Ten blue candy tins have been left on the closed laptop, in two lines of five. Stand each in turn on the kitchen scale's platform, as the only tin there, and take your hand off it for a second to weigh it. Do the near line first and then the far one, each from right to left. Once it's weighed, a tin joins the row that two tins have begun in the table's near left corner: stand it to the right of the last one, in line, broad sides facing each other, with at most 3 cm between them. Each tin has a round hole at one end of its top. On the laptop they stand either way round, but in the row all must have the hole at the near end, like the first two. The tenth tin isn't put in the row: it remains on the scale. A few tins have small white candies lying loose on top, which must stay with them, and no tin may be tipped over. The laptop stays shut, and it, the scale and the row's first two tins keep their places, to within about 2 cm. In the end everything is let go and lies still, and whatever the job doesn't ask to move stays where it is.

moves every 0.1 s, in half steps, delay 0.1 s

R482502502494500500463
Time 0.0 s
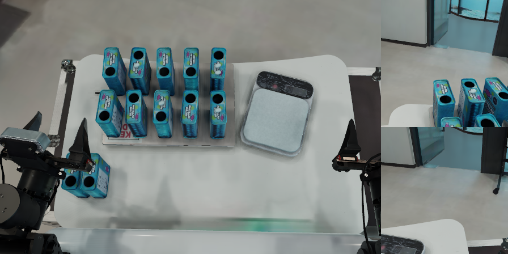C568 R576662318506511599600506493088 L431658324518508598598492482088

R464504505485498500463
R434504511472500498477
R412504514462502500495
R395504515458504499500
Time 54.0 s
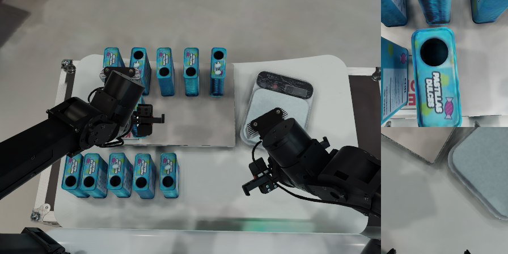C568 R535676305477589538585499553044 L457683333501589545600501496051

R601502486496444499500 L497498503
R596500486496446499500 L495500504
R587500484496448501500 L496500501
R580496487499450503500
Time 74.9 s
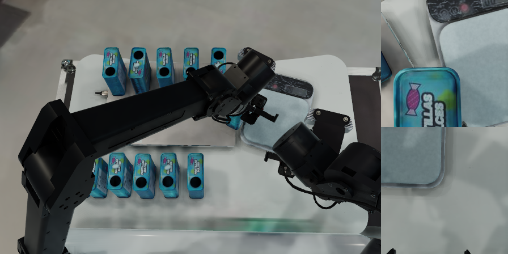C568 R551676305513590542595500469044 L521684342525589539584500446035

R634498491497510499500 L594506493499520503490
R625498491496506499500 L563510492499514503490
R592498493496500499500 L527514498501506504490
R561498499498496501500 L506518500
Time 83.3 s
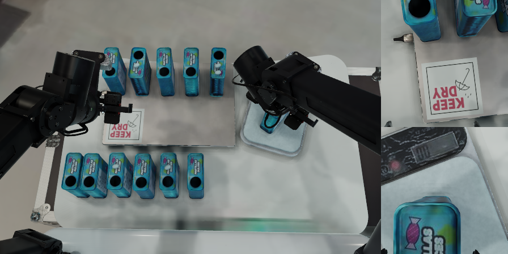C568 R540690341528590532577499436049 L444675337505589546599501487051

R500500500500500500481
R500500500500500500489
R500500500500500500489
R500500500500500500489
R497486499
R496470495500498500490
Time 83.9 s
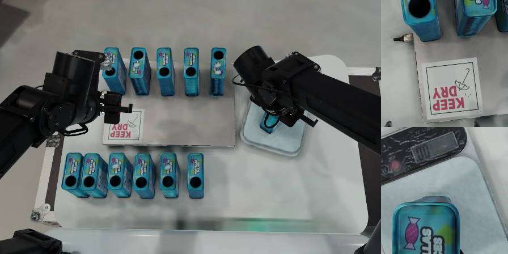C568 R540690341528591532577499436035 L444675337505589546599501487051

R475466474500486500490
R456466453502474499490
R430478426502460499490
R418490409502452499490
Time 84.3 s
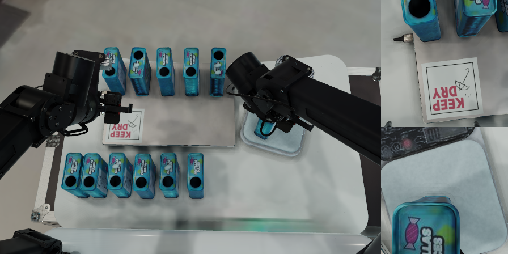C568 R534686334524591534584499446035 L444675337505589546599501487051

R410496403502446499490
R407498406503446501490
R411510413503450501490
R417520418503454503490
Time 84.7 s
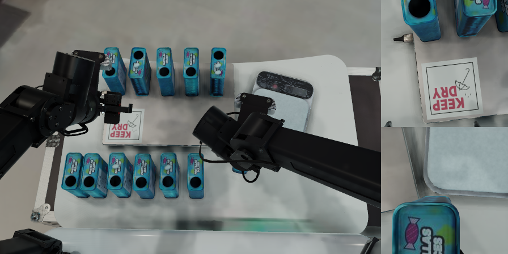C568 R517687315511591539598498478035 L444675337505589546599501487051

R445532446505470503490
R465544471503482501490
R486540496504494501490
R490532503
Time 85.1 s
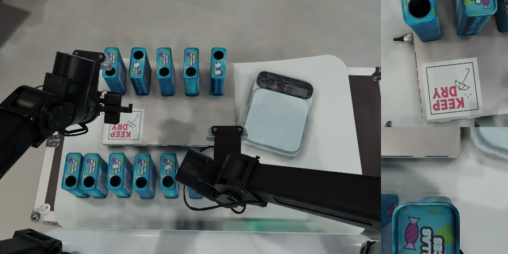C568 R508694304503591541600498497035 L444675337505589546599501487051

R494524506
R496518506
R497510505
R500508500
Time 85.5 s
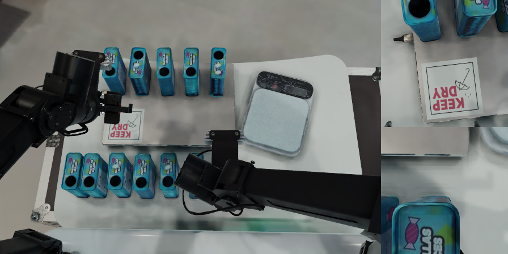C568 R507698305502590543600499498035 L444675337505589546599501487051

R500506500
R500506500
R502508499
R500506500
R500506500
R502508499
R500506500500500500514
R500506500500500500509
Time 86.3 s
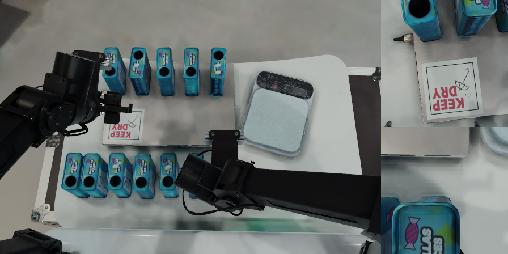C568 R507698305502590543600499498036 L444675337505589546599501487051

R502506499499500498505
hold
hold
hold
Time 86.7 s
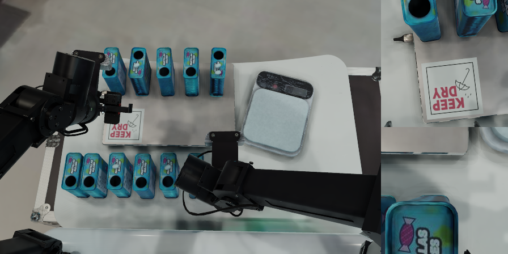C568 R507700305502591542600498498044 L444675337505589546599501487051

R498474501
R500452500
R501440508
R503442516
R505452555
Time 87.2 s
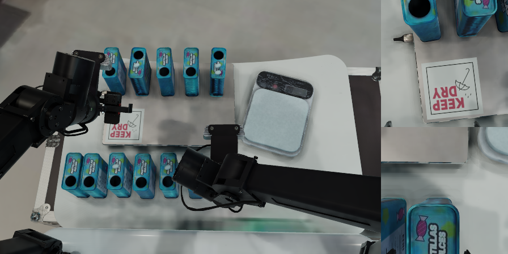C568 R506691306502590543600499498044 L444675337505589546599501487051

R506460591502500499500
R505470620
R502480630503496497500
R498482637
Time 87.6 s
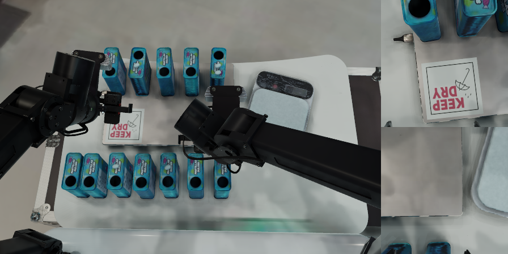C568 R507684325503590544600499495044 L444675337505589546599501487051

R498484637504496499500
R498488625
R499494614
R497508577
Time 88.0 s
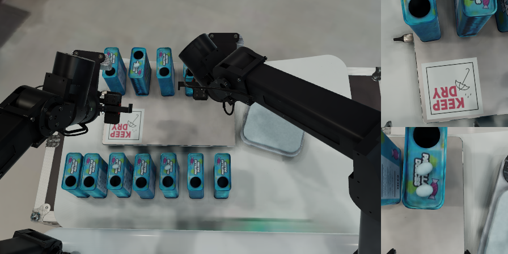C568 R507681352503588546600499495044 L444675337505589546599501487051

R500520544
R497514516
R496502506
R494496502
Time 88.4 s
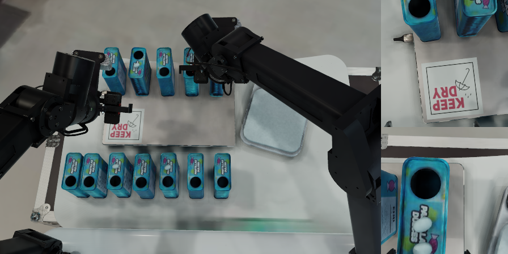C568 R507684360503589545600498497044 L444675337505589546599501487051

R496496501
R496496501
R496496501
R496498501
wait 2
R497502505503502501507
R496506508502504499507
R495510510502506499500
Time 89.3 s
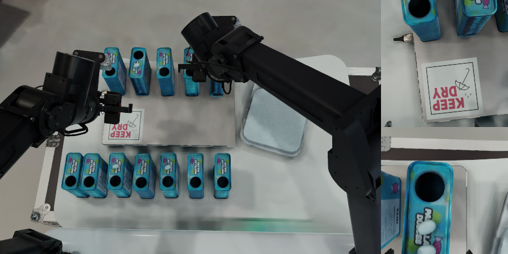C568 R507684361502589546600499497048 L444675337505589545599501487051

R497514509499508498500
R499514511499510498500
R504508505501508497500
R508510504
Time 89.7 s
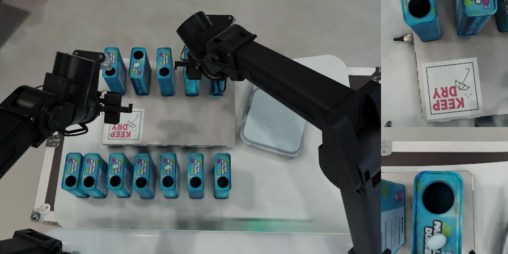C568 R505686363503589546600499494050 L444675337505589545599501487051

R506512506
R506516511
R508516512
R506512513
